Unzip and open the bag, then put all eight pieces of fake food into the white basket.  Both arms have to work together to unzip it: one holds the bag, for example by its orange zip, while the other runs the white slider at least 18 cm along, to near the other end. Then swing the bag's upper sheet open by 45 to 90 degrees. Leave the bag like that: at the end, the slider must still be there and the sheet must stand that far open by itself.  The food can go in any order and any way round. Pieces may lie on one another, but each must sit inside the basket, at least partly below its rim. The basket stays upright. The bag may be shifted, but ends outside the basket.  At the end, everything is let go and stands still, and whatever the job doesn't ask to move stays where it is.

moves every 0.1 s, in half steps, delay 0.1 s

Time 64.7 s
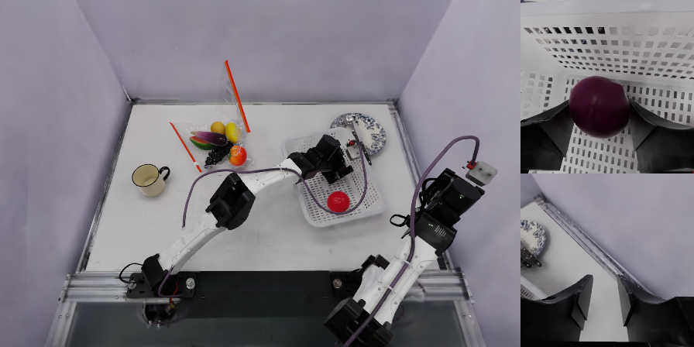C559 R622671348565535567572501430034 L566722400574554541536519409069

L505520514503492497490
L504520513501492499516
L502520511501492499516
L498522510500492500515
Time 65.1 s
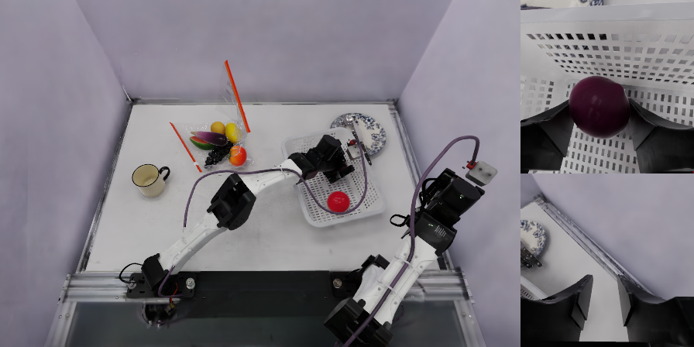C559 R622671348565535567572501430034 L567723401574553541536519409082

L497512508501492499500
L500498508503492497500
L498494510503492497500
L500494508503494497500
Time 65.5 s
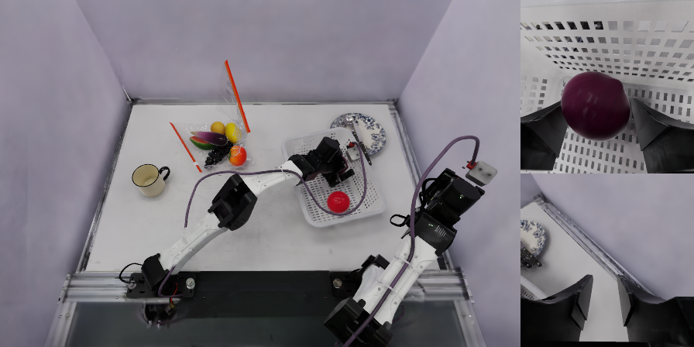C559 R622671348565535567572501430034 L567725401573554541537519409084

L500496508503496497500
L501496507
L500496506
L500496503
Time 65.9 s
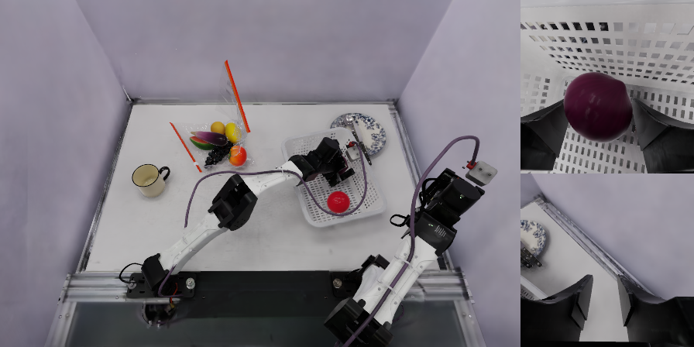C559 R622671348565535567572501430034 L566725402573553543539520410084

L501496501
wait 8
L489464494
L479430489
L456394478497494500500
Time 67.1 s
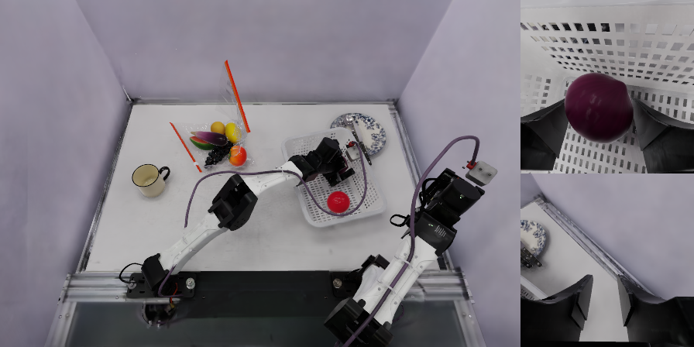C559 R622671348565535567572501430034 L566725402573553543539520410084

L438360470499490499500
L451364479500492494500
L450368486502486490500
L441398489499482490500
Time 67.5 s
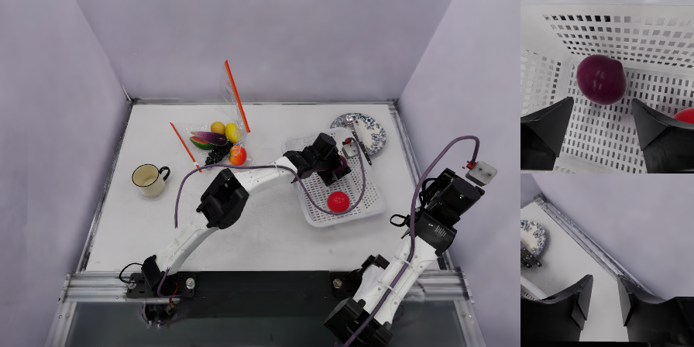C559 R622671348565535567572501430034 L560709397572554544541518411084

L416440482492476497500
L432454491493478495500
L432440500496474490500
L426432502498472486500
